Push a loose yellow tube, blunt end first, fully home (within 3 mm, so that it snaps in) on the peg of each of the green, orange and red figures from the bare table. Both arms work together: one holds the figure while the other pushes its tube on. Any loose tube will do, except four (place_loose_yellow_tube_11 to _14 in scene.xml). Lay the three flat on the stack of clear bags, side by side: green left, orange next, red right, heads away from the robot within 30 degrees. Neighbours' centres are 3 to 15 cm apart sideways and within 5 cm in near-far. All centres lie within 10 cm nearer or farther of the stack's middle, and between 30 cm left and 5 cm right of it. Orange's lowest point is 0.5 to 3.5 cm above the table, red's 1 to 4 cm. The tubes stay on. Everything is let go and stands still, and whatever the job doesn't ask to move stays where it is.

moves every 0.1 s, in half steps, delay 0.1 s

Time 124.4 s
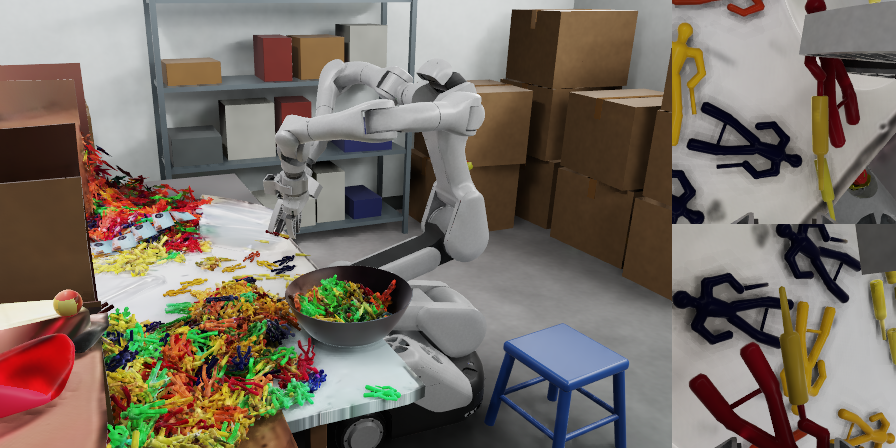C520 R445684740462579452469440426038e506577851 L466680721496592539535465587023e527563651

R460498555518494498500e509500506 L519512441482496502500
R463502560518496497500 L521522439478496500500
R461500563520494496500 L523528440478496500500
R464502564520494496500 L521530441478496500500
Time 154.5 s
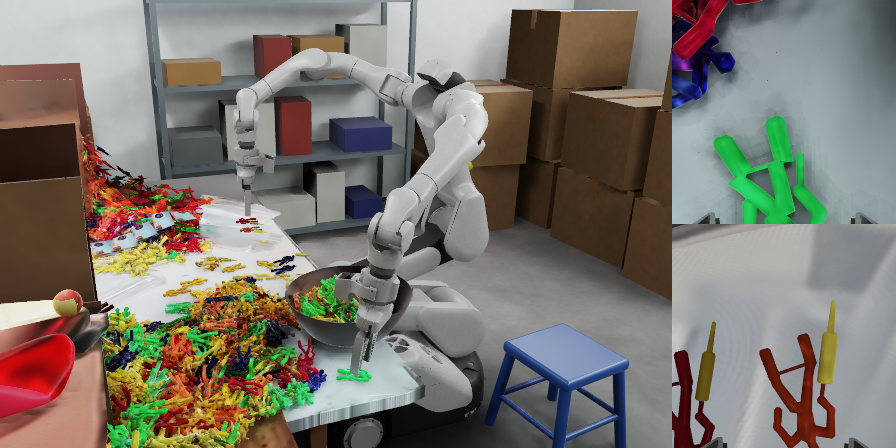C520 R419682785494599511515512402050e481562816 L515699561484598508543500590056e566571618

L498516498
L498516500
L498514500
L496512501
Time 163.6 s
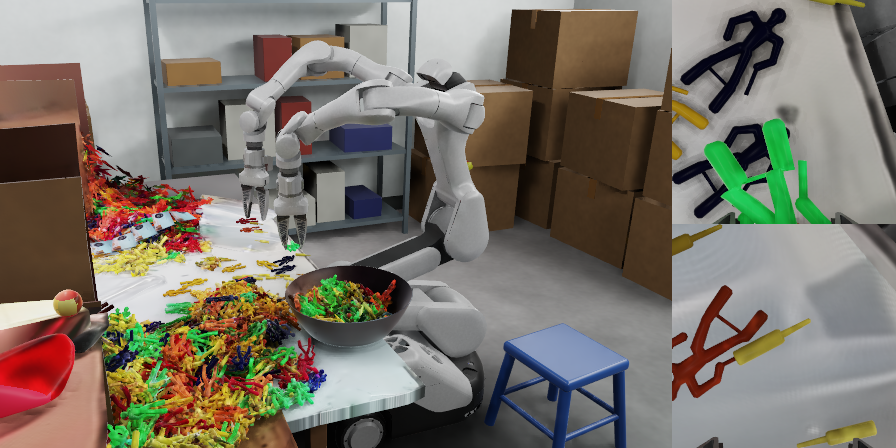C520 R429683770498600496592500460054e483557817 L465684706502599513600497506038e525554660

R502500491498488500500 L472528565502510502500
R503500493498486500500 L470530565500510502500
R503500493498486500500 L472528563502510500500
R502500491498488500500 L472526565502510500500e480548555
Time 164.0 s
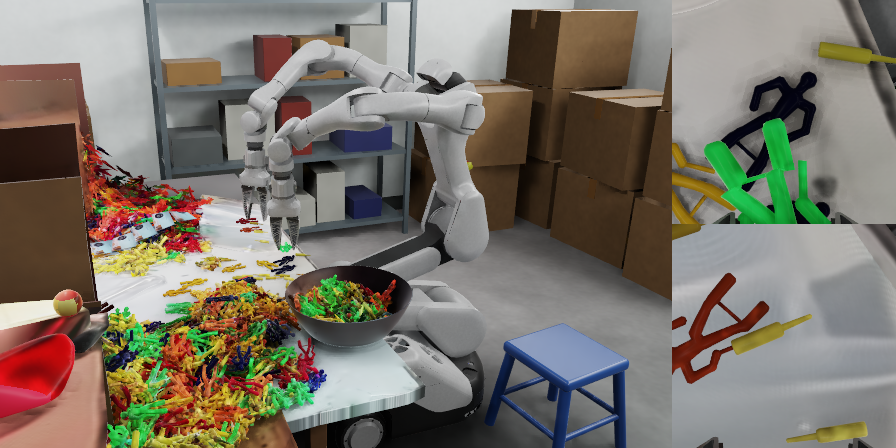C520 R429683769499600495595499469054e483556818 L458690717502599513600498499038e520560671

R504500491498488500500 L468528567502510502500e483550558
R504500491498488500500 L476532564502510500500
R504500491496484499500 L479536557502510500500
R504500491496482499500 L478542553502508500500
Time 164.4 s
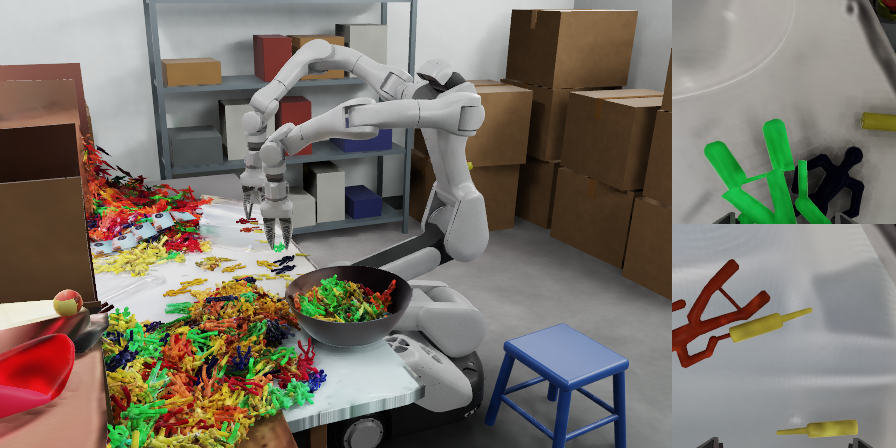C520 R430683768499600493597499477054e484555818 L452695729502599514600499493038e517569683

R504500489498482500500 L491548534
R506500487498482500500 L501546516
R504500491498488500500 L503532504
R501498496 L500518502
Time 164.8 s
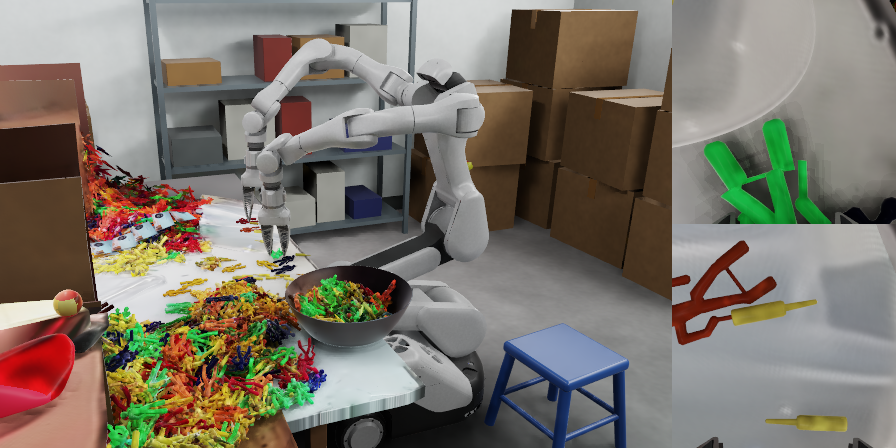C520 R431683766500600492599499488054e484555819 L450703734503599514600498490038e516577691

L500508502
L500506502
Re499510506 L500506500500500500514
Re499510506 L500506500500500500514
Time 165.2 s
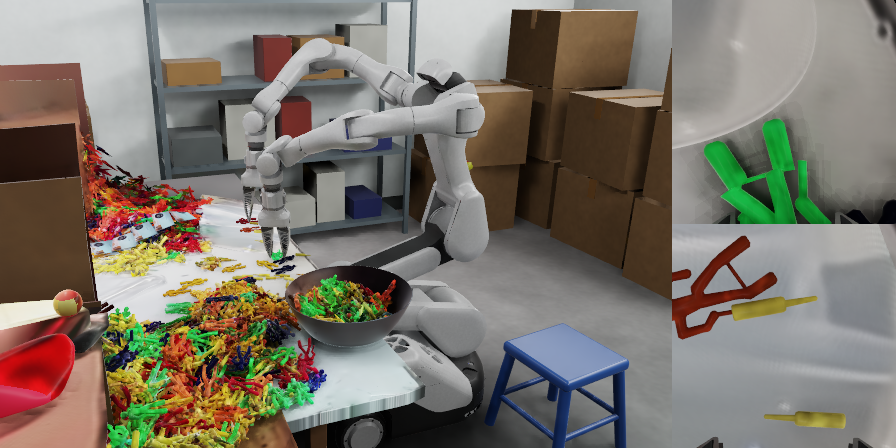C520 R431683766500600491599499490054e484555819 L450704734503599515600498490040e516578692

R504504499 L502506502500500500511
L506506501
L506484501
L508464500
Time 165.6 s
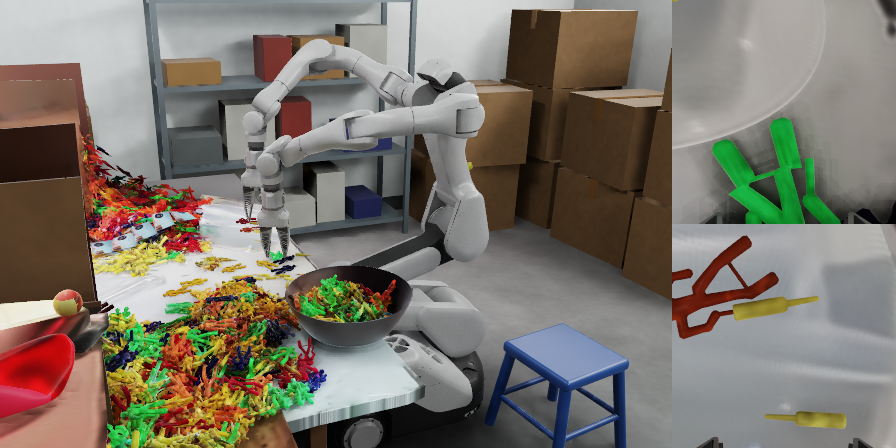C520 R431683766500600491599499490054e484556820 L449704734502599514600499490050e516577692

L507454496
L506456491
L506464491
L505470493
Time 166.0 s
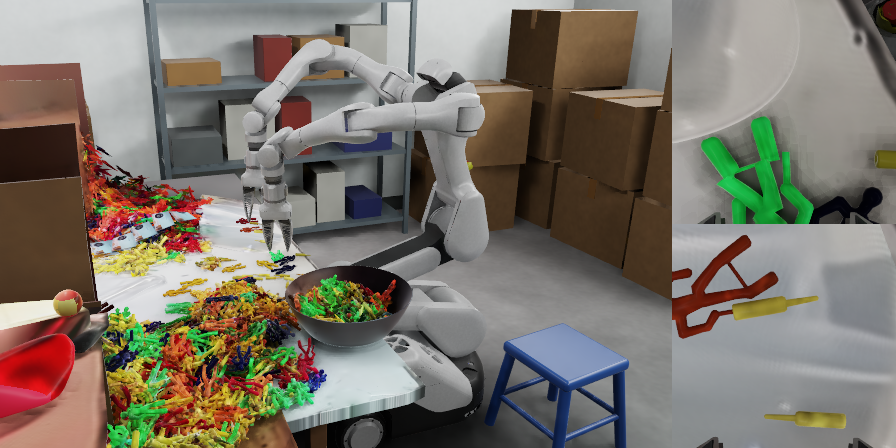C520 R431683766500600491599499490054e484556820 L451697733503599514599498490051e516572688

L503476495
L501480496
L502484498
L502486498
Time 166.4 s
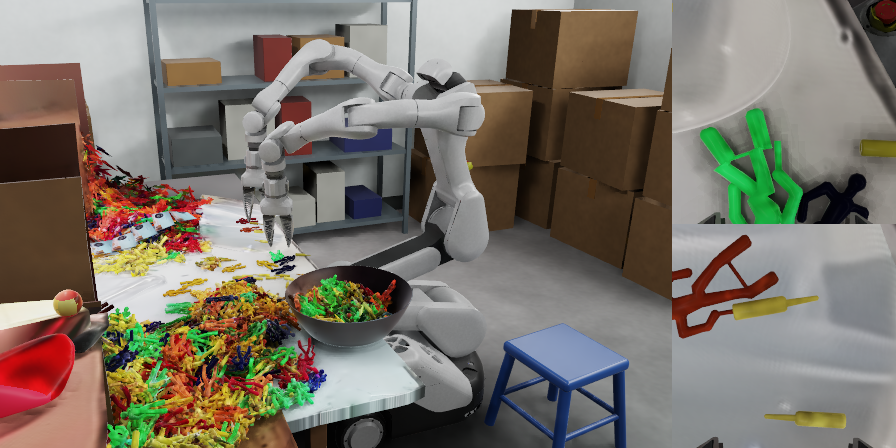C520 R431683766500600491599499490054e484556820 L452693732503599514599498490051e516568685

L502486500
L502486500
L502486500
L500490500
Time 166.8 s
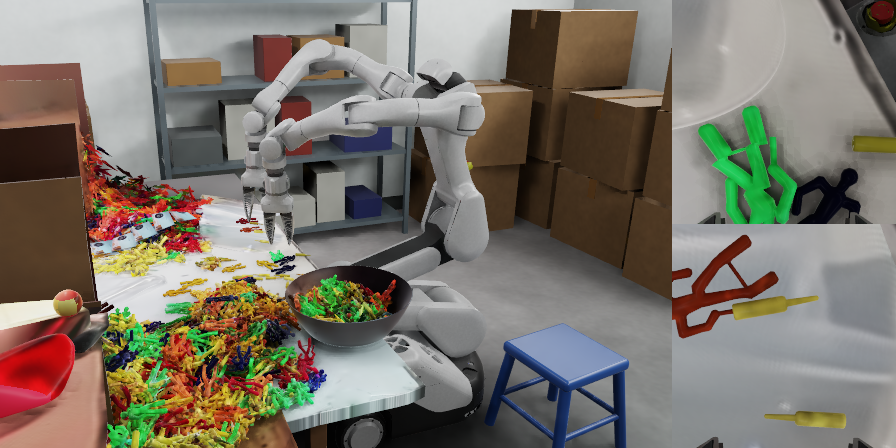C520 R431683766500600491599499490054e484556820 L453691731503599514599498490051e517566683

L498494500
hold
hold
hold
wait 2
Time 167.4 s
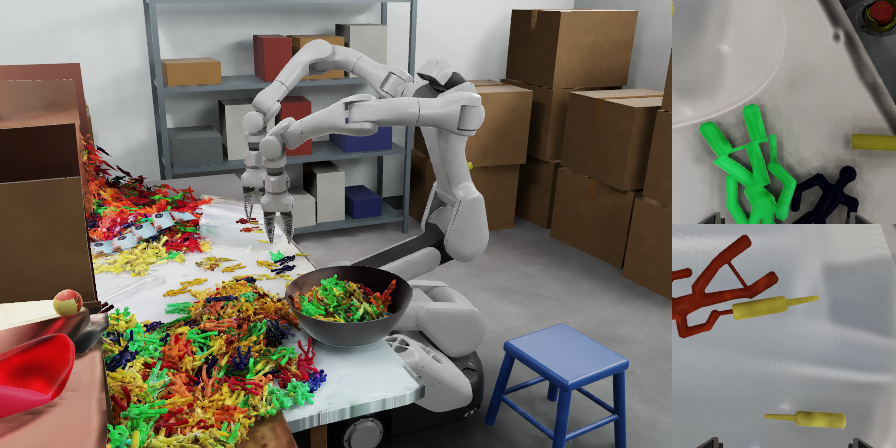C520 R431683766500600491599499490054e484556820 L453690731503599514599498490051e517566683

hold
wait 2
L501500496500492500500
L502500487498484500500
R503500493 L504500477498474498494
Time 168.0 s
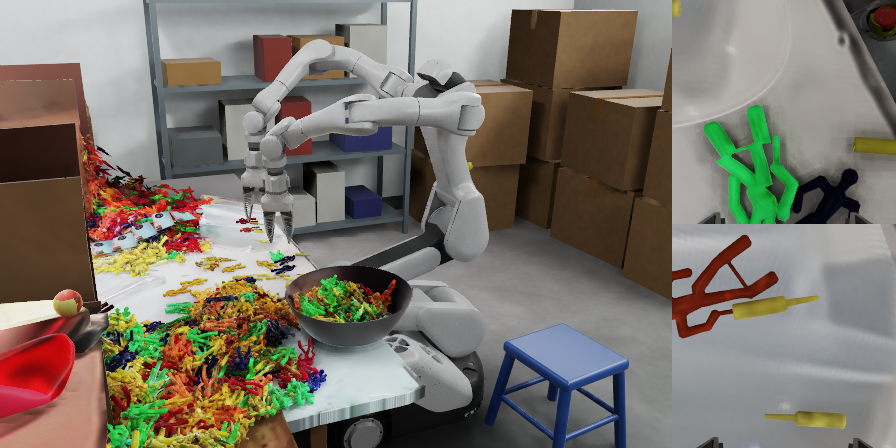C520 R431683766500600491599499490054e484556820 L453690731502599515600498494051e517565682

R507500486 L504498471497466496494
R509502482 L503498465495462497490
R510502480 L504500467495462497494
R511502475 L506502468495462497492
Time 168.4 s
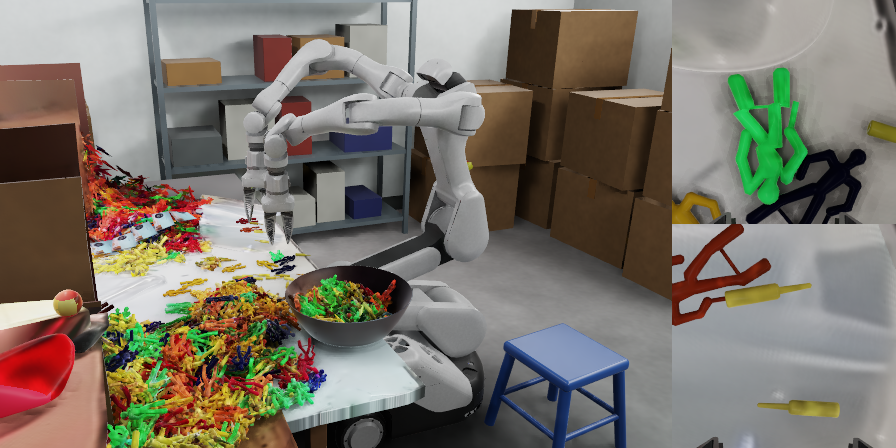C520 R432683763500600491599499490054e484556819 L453689726500599513598497518040e517564679

R515502473 L508504466497460496495
R516504468 L509504466497460496493
R518504466 L509506464497462495500
R519504464 L510508467497462495495
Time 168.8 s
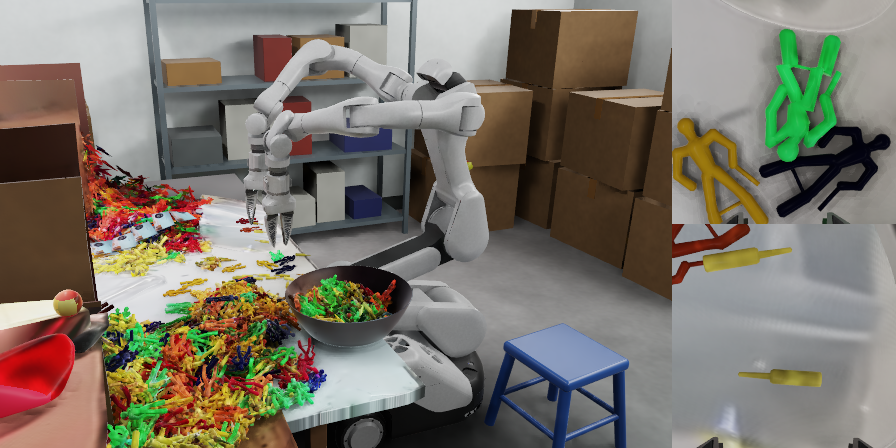C520 R435683757500600491599499490054e483556816 L453688719498599511590496544030e518566676

R519504464 L508508466497460496500
R519508464 L511510465497460496495
R520510466 L511514463497462496500e501506496
R520510466 L511516463497462495500e499490506
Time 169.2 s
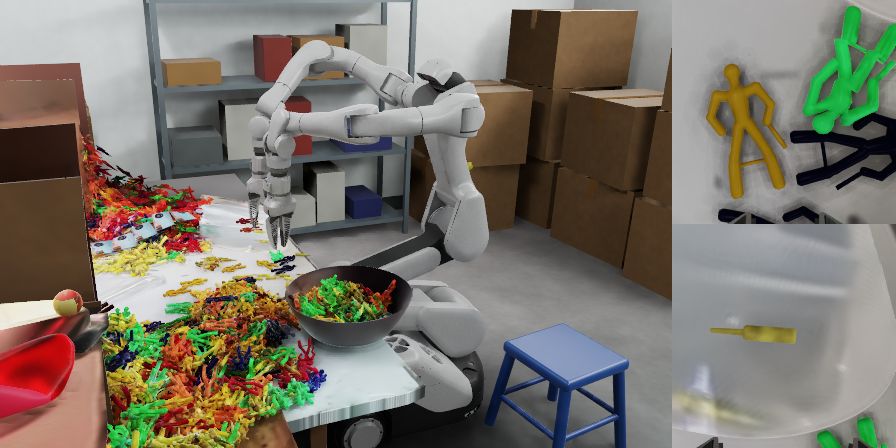C520 R439684750500600491599499490054e481556812 L455689714498600509574496567024e518569673

R518510466 L493502463496460501500
R518512466 L493502467496460501500
R518512466 L503510465496462499500e502506487
R518514466 L503512463496462499500
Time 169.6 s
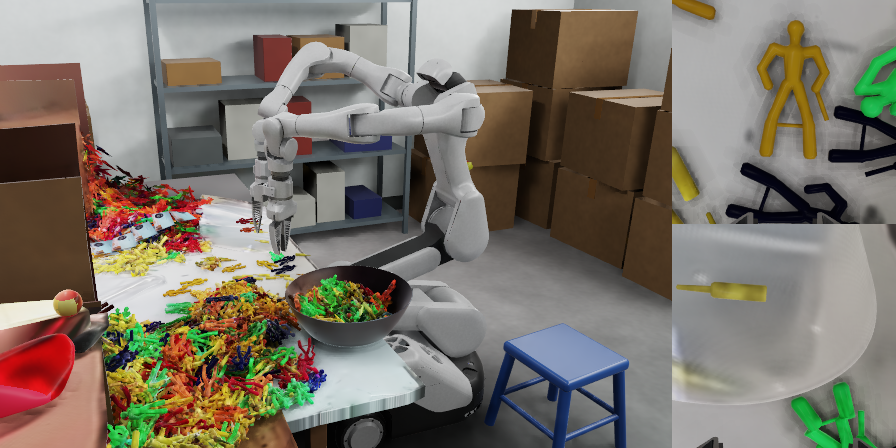C520 R442686743500600491599499490054e480558807 L456690708497600507552496585023e518569671

R516514466 L495510464498460502500
R516516466 L497512464498460502500
R516516466 L501514463498460500500e506490480
R510510480 L498508478498476500500e502482498
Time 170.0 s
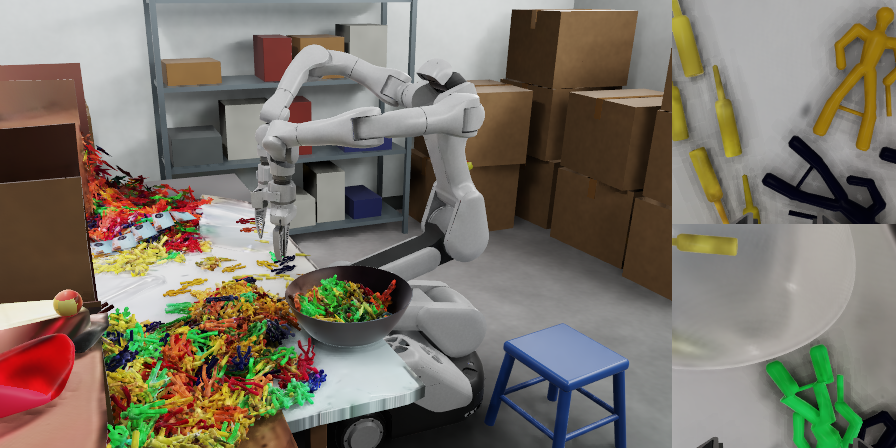C520 R445689736500600491599499490054e479560802 L457692702496600504527497596023e519570667

R509510484e496516489 L486496480497480505500
R508510480e496518489 L497502482498478502500
R511512482 L500508480498476500500
R508508490 L499506486500486500500e501486504
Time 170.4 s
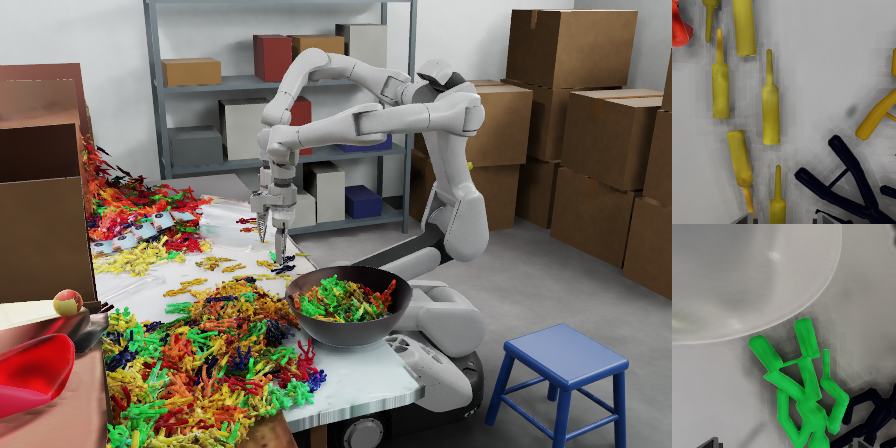C520 R447691732500600491600499490054e478562799 L456693698494600502511498599023e520568665

R506506491 L498504490500490500500e500482508
R504506489 L493496495498488502500
R506506487 L496500493498488502500
R504504489 L500504490500488500500
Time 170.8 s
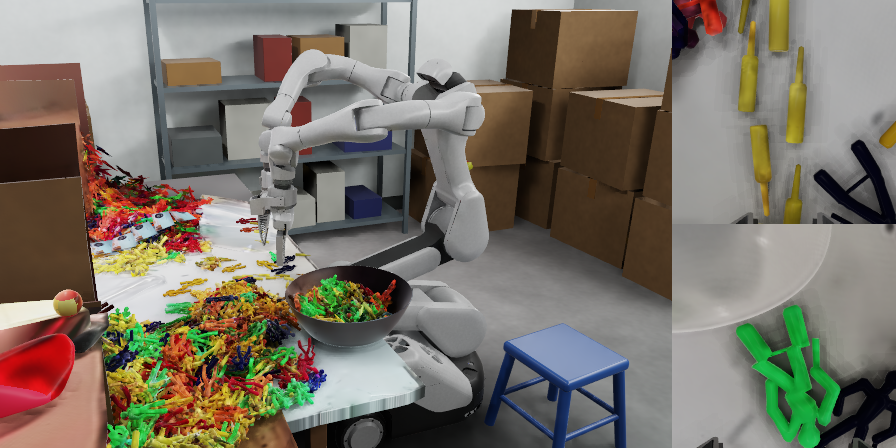C520 R449692730500600491599499490054e478564798 L456693696494600501502499600023e520566665

R504504489 L500504488500488500500e501490504
R504504489 L498506488498488500500e499488506
R504504491 L493498495498492502500
R503502495
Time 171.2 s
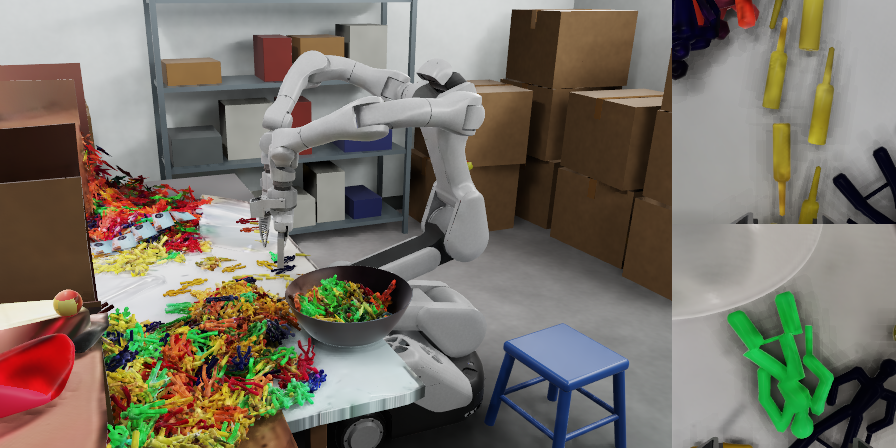C520 R449693728500600491599499490054e477564796 L456694694494600501494499600023e521565664

hold
hold
hold
hold
hold
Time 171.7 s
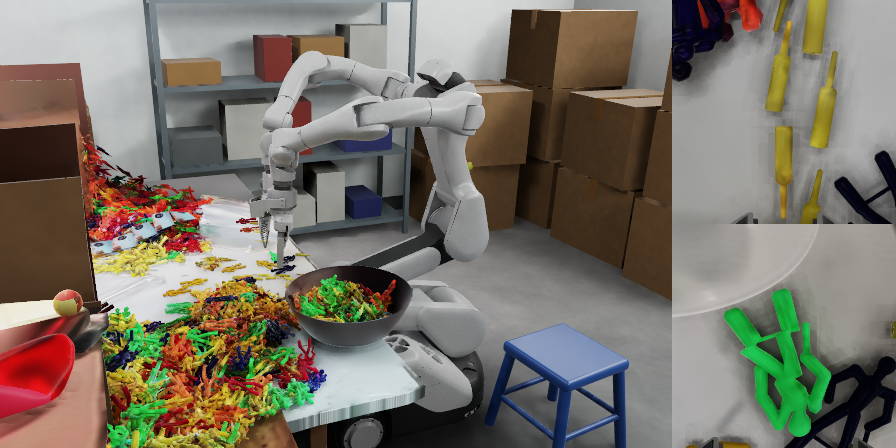C520 R450693728500600491599499490054e477564796 L456694694494600500493499600023e521564664

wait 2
R499502504500496500500
R498504509502494500500
R498504511502492500500
R496504511502492500500
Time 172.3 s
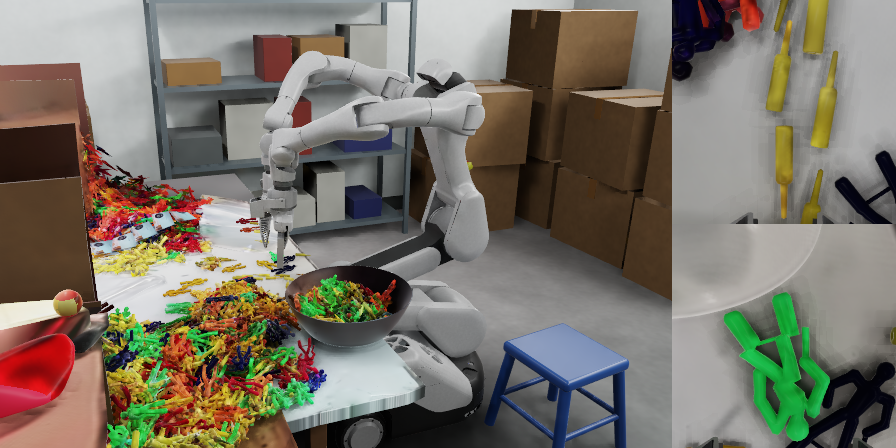C520 R450693728501600492600498492054e477564796 L456694694494600500493499600023e521564664

R496504511500492500500
R496502511500492502500
R496502511502494502500
R494502513502492500500
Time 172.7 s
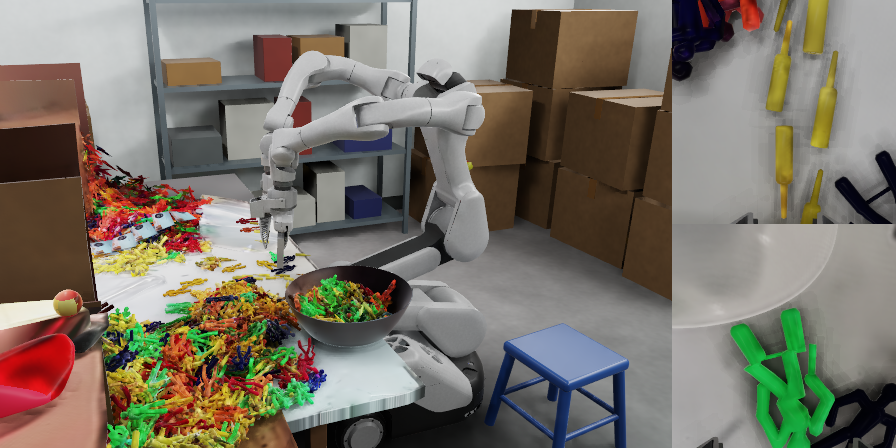C520 R450694730501600493600498498054e477564796 L456694694494600500493499600023e521564664

R494502513502492500500
R494502511500492502500
R494502511500492502500
R498502509
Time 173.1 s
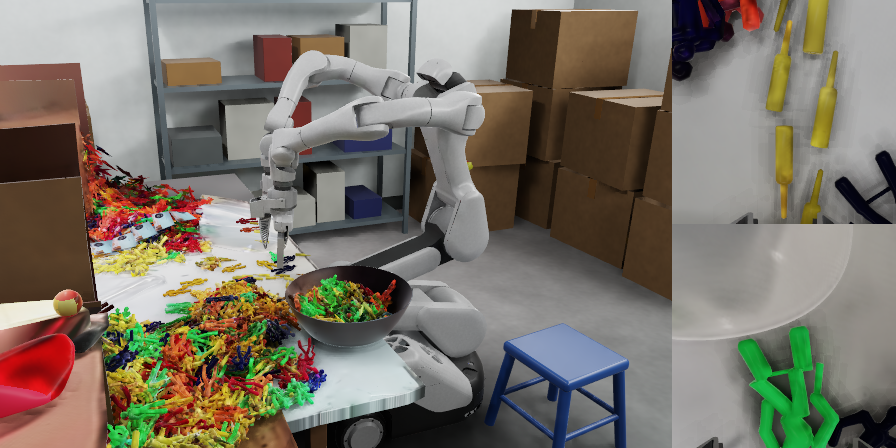C520 R449695733502600494600499503054e477564797 L456694694494600500493499600023e521564664

R496502509502494500500
R496502511502492500500
R494502511502492502500
R494502513502492502500
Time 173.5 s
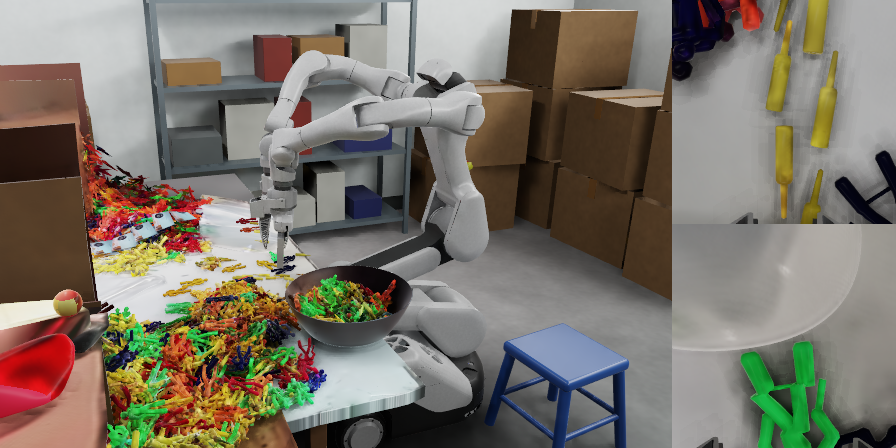C520 R449696734502600495600498507054e478564797 L456694694494600500493499600023e521564664

R496502513502492502500
R498502511500492500500
R498502511500492500500
R496502509
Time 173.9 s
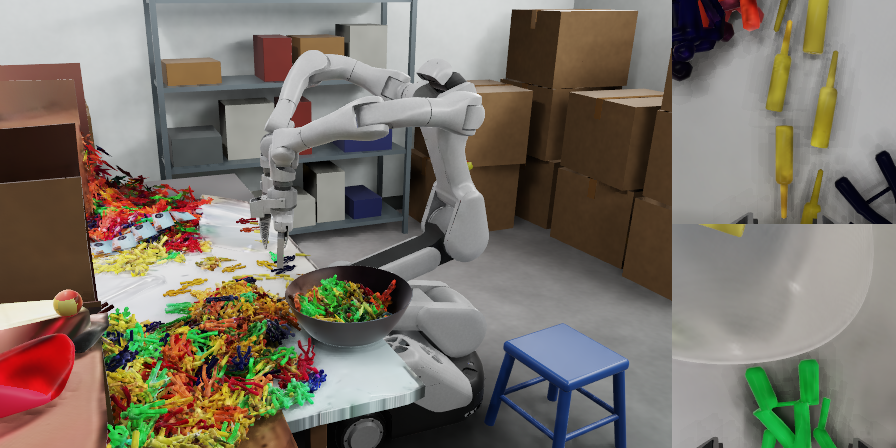C520 R449696736502600497599498512054e478563798 L456694694494600500493499600023e521564664

R496502511502494500496
R496502513502492502500
R494502511502492502500
R496502511502492502500
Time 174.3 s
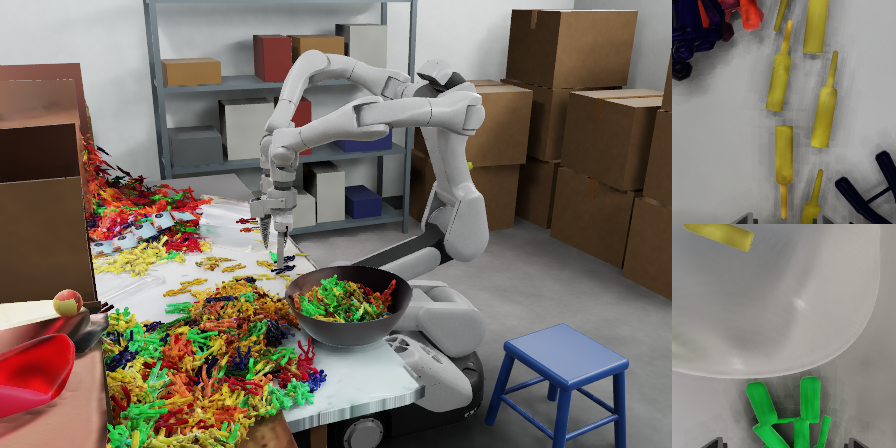C520 R449697738502600498599498516050e478563798 L456694694494600500493499600023e521564664

R496502513502492500500
R496502513502490500500
R496502513500490500500
R498502509
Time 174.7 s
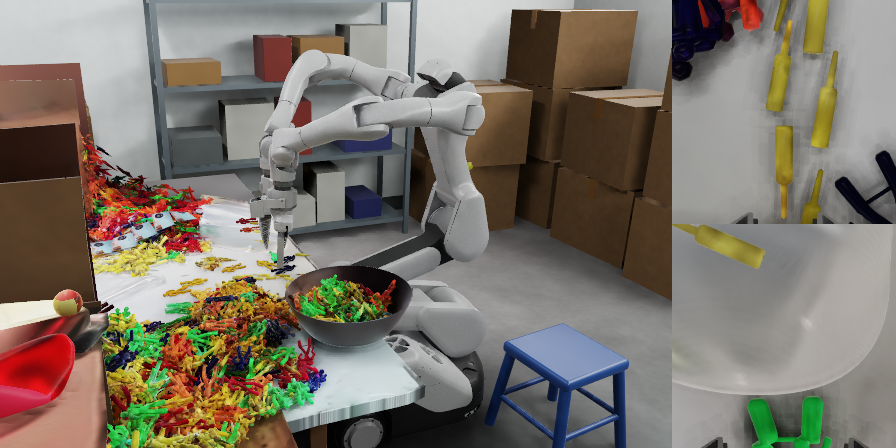C520 R448698740502600499598498522050e478562799 L456694694494600500493499600023e521564664

R498502509500496500500
R496504509502494502500
R496506511502494502500
R500508512502492500500
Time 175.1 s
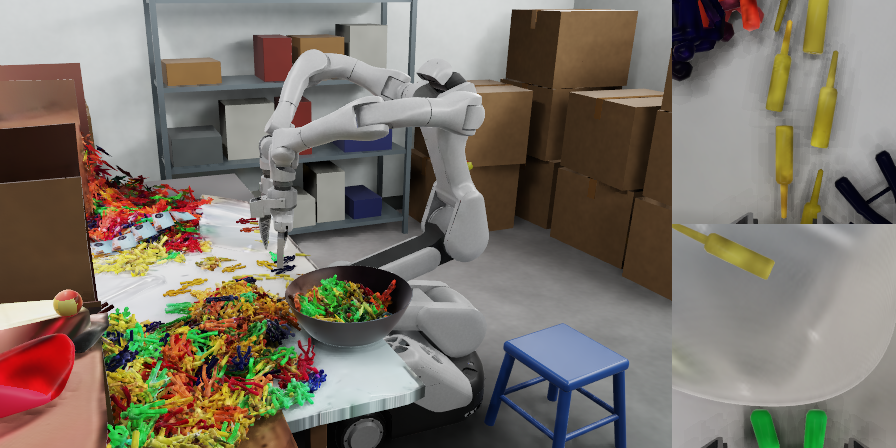C520 R448699742502600500597499525050e478562799 L456694694494600500493499600023e521564664

R500506510502494500500
R501508506
R501512504
R501514504
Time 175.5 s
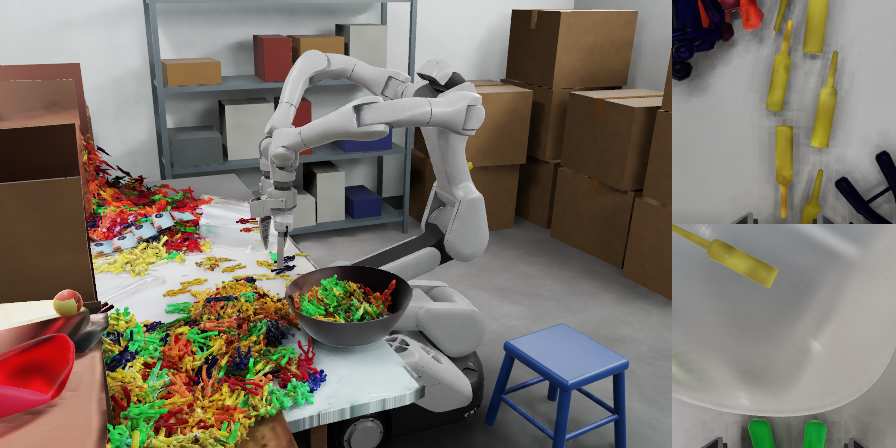C520 R448700743502600500596498528050e478562799 L456694694494600500493499600023e521564664

R499514504
R498514502
R498514502
R499514504
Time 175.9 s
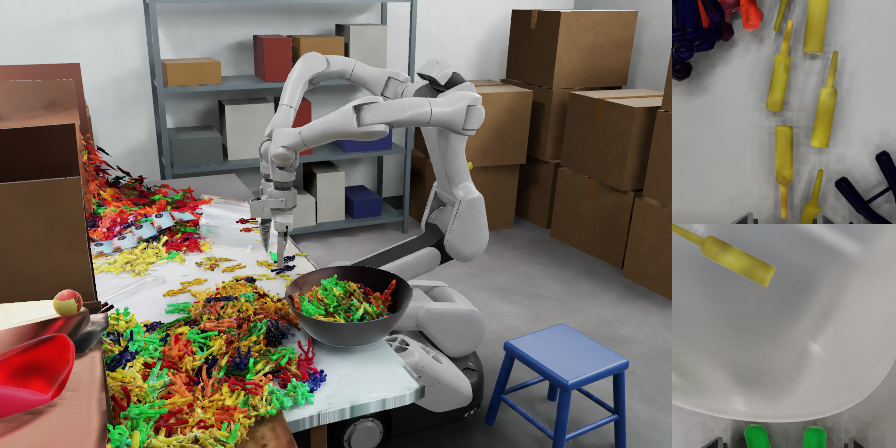C520 R448702743502600500596498528050e478564799 L456694694494600500493499600023e521564664

R498514502
R498514502
R499508504
R499504504
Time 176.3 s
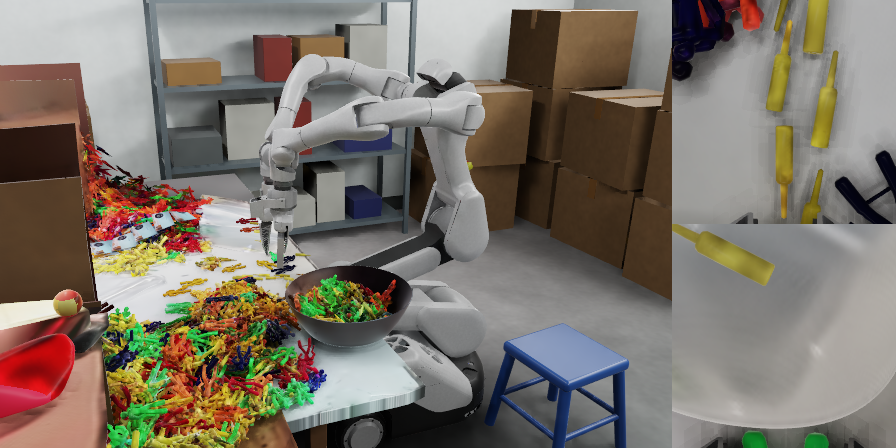C520 R448704743502600500596498528050e477566798 L456694694494600500493499600023e521564664

R496502503
R498502502
R499502504
R501502504
hold
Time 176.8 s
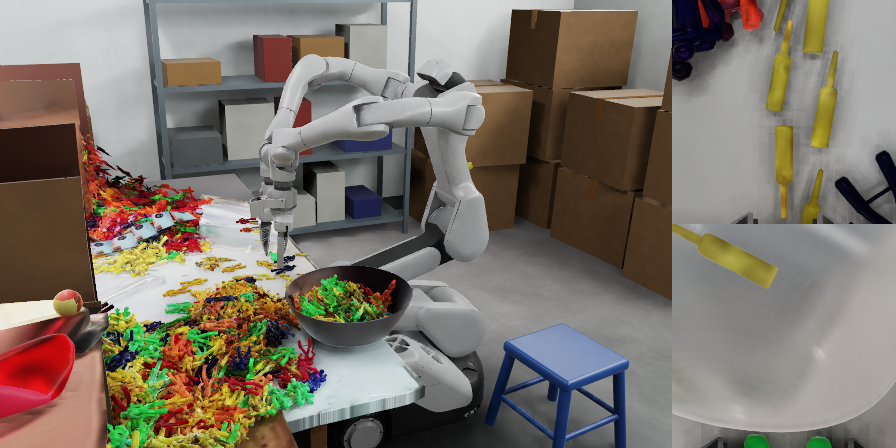C520 R448705743502600501596498528050e477566798 L456694694494600500493499600023e521564664

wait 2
R498500502
R499500504
R498500502500500500494
R498500500500500500494
R500500502500500500488
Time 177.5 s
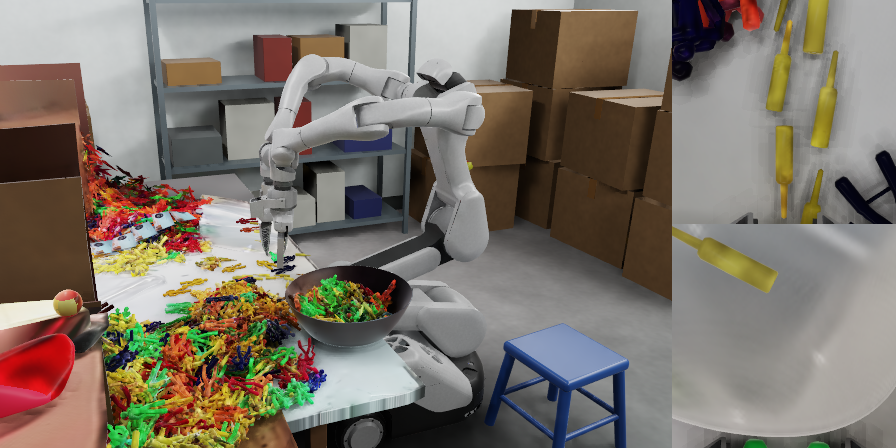C520 R448705743501600501596498528046e477566799 L456694694494600500493499600023e521564664

R500500502500500500488
R500498502500500500488
R502498502500500498488
R502500500500502498494
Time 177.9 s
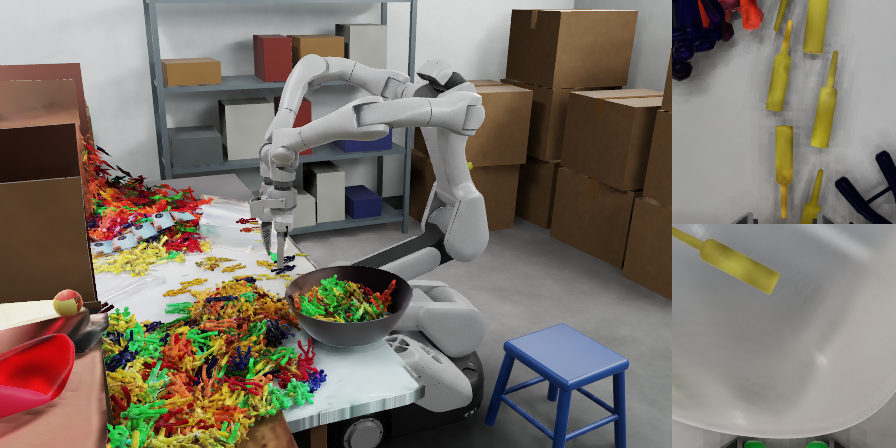C520 R448705744501600500596499529033e477566799 L456694694494600500493499600023e521564664

R500500500500502500494
R500480500500500500494
R502460500500500500504
R496466499
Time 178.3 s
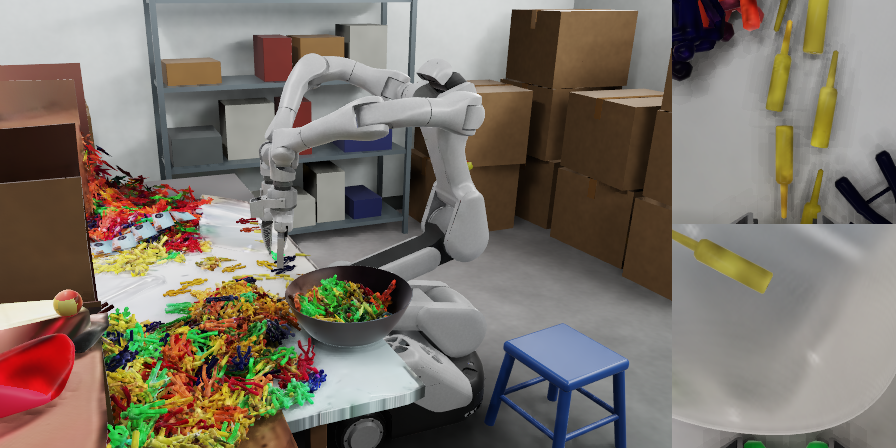C520 R448703744502600500596498529033e477565799 L456694694494600500493499600023e521564664

R496484499
R498496500
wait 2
R480496500
R460494502
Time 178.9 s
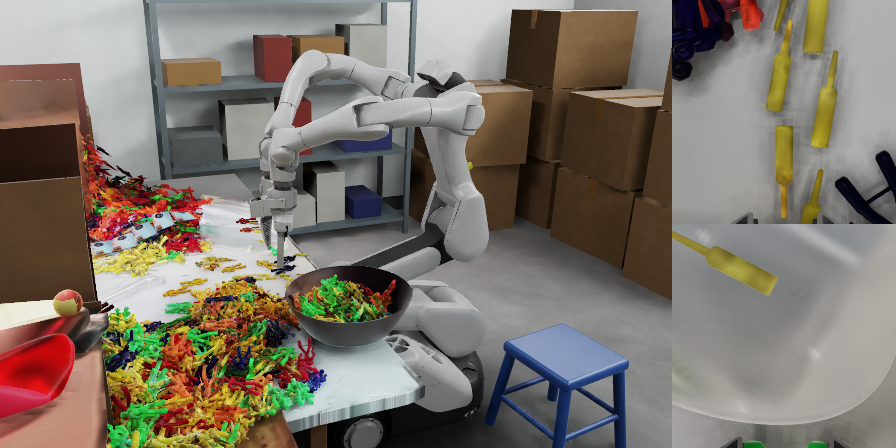C520 R447700744502600500596498528033e478563800 L456694694494600500493499600023e521564664

R438496498
R430500496
R438502496
R441510489
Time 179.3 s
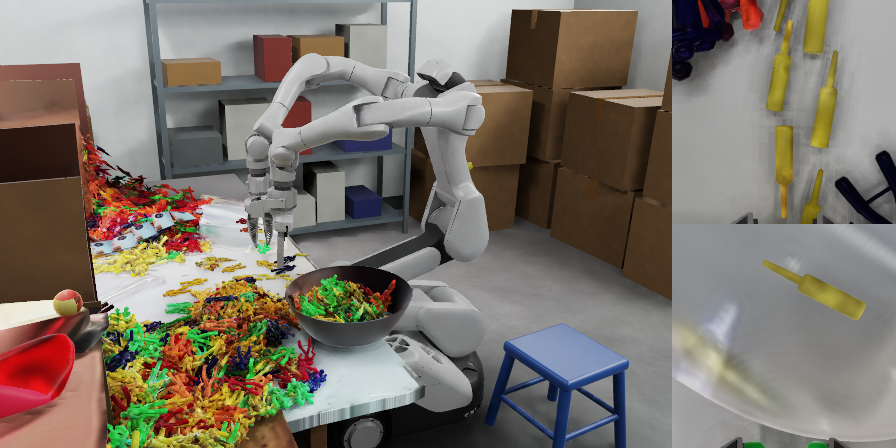C520 R435698743502600500596498528033e477566797 L456694694494600500493499600023e521564664

R437516482
R462528485
R492536489
R503528495
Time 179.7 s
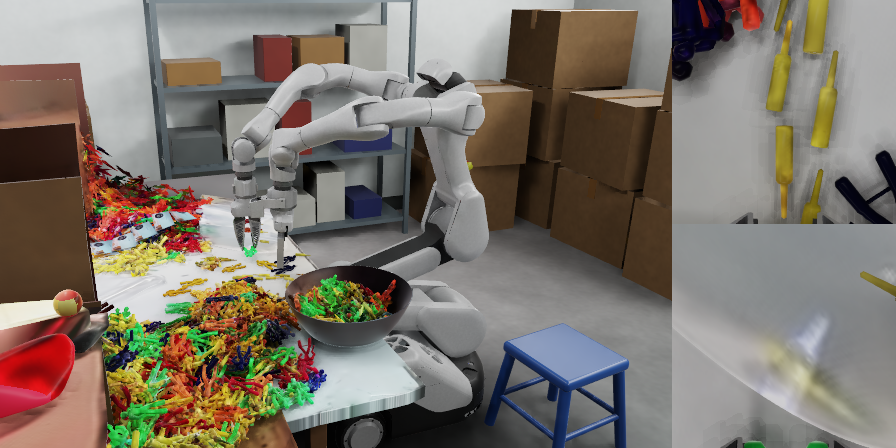C520 R426701742502600500596498527033e476572792 L456694694494600500493499600023e521564664

R501518496
R501510494
R501504494
R499502494500498500517
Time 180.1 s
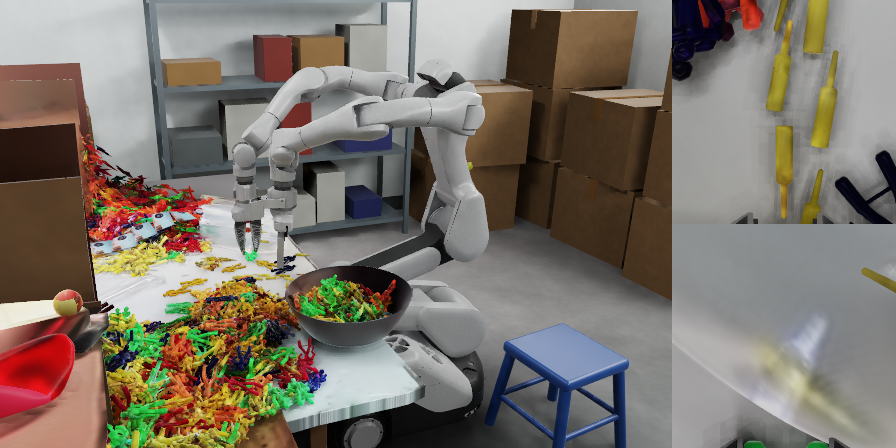C520 R426704742502600501596498527033e476575792 L456694694494600500493499600023e521564664

R499502494500498500517
R501502496500498500511
R501502496
R501484496
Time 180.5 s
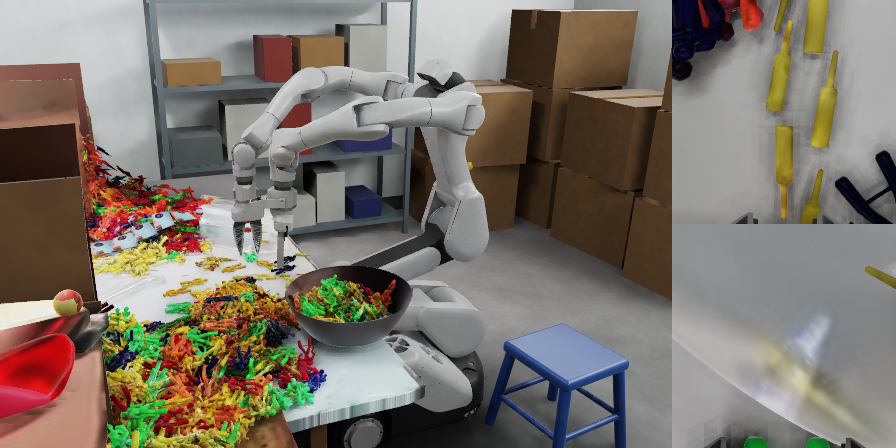C520 R426704741502600501596498528048e476574791 L456694694494600500493499600023e521564664

R500464498
R500456482496512501506
R500462467494524501506
R504472458494528501507e502486481
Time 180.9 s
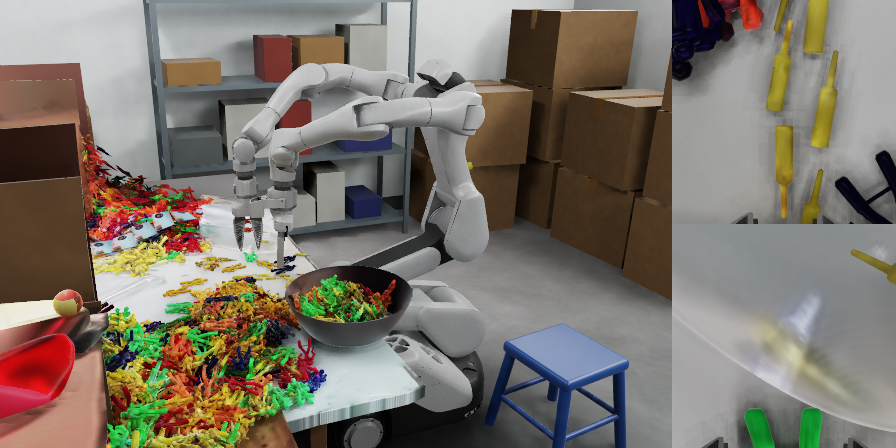C520 R427699738502600499597498524051e476572791 L456694694494600500493499600023e521564664

R502480461494528501505e502490477
R499482465496524501500
R498488480498514500500
R499492484498510500500
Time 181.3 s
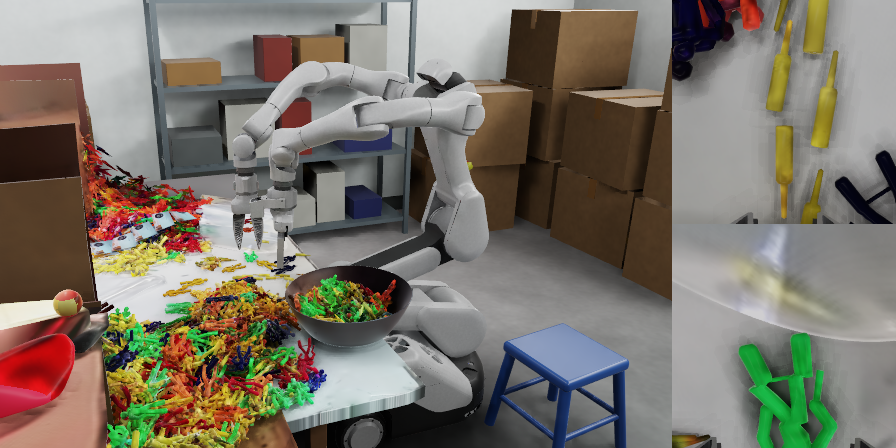C520 R428695731502600495600499507056e477570788 L456694694494600500493499600023e521564664

R503494483498512500500
R503494483498512500500
R504496487498510498500
R502498489498510498500
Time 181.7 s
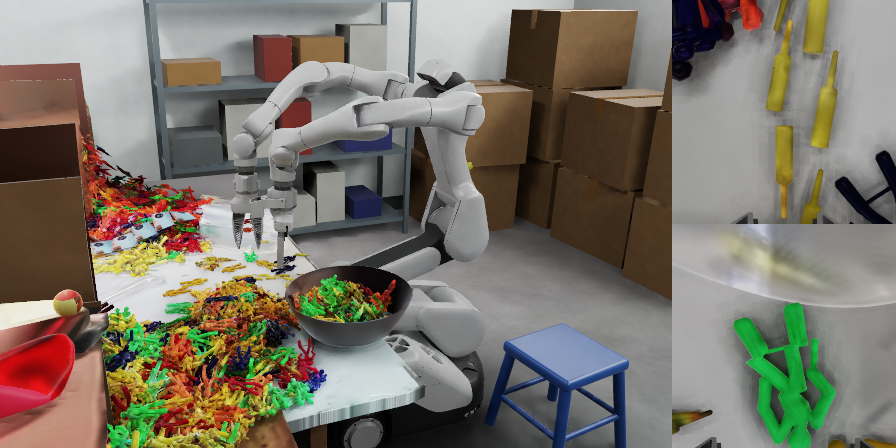C520 R428693727501600493600499499056e477570787 L456694694494600500493499600023e521564664

R502498491500508500500
R502498491500508500500
R504496489498508498500
R502498491498506498500
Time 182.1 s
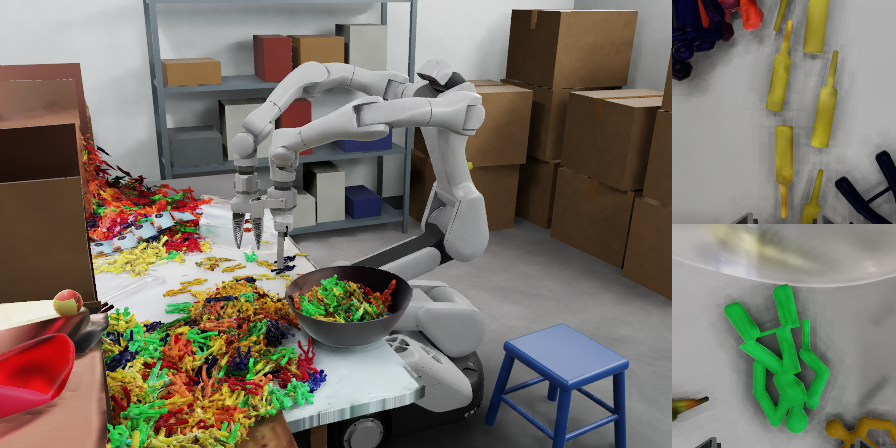C520 R429693725501600492600499494056e477571786 L456694694494600500493499600023e521564664

hold
hold
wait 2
R500510512 L485516499
R502520522 L471532498
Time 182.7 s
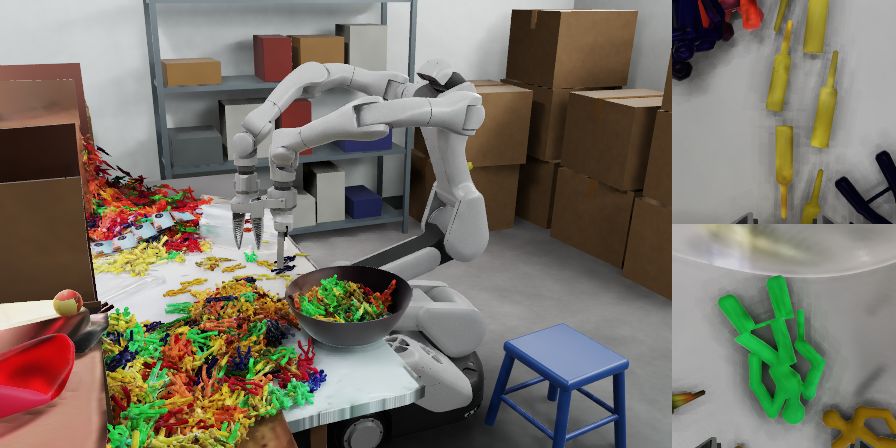C520 R429693724501600491600498492056e477571786 L455695694494600500493499600023e520565665

R504530530 L478536500
R504532532502498500500 L491530504
R503528528 L495522503
R500524522 L496518503
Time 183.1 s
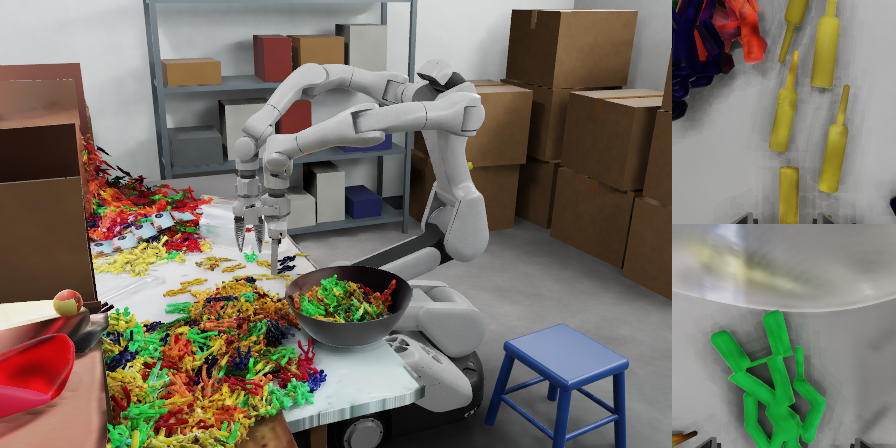C520 R429698729501600491600498492056e477573789 L451700693494600500492499600023e518570670

R499516516 L498510502
R500514510 L500510502
R499516506 L502512502
R499516506 L502514502
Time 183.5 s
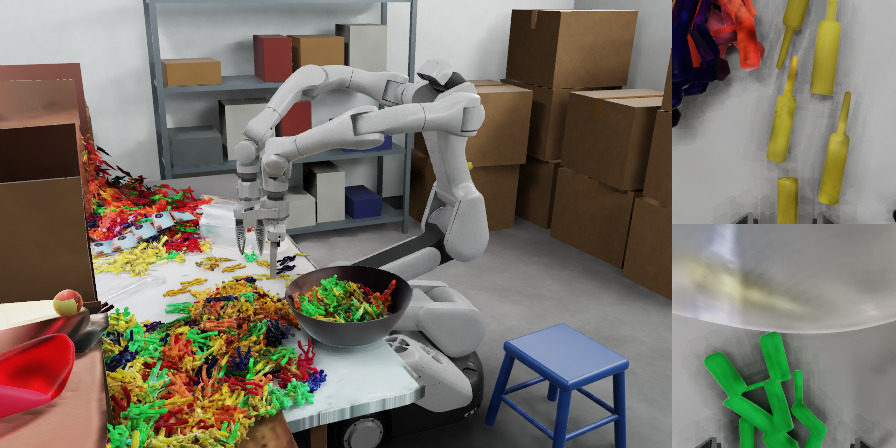C520 R430701731502600491600498493056e476574790 L451702693494600500493499600023e518572671

R497514505 L502512500
R497514505 L502512500
R497514505 L502512500
R497514505 L500512500
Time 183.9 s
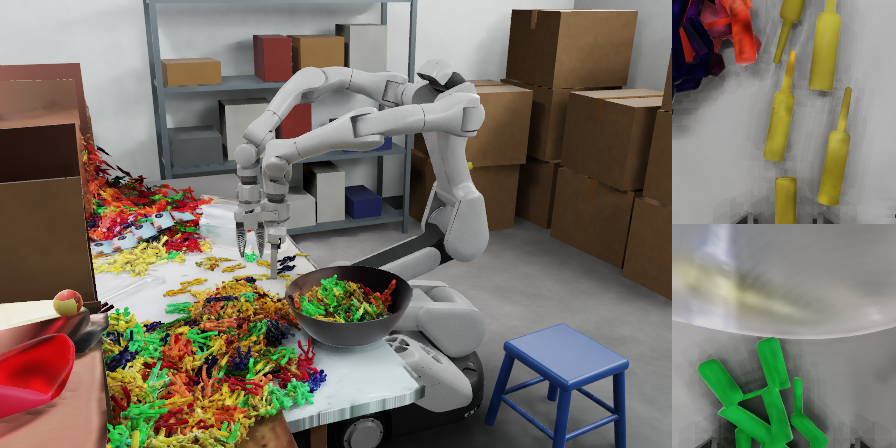C520 R430703731502600491600498492056e476576790 L451704693494600501493499600023e517573672

R497510505 L500508500
R497506505 L500504500
R497502505
R497502505
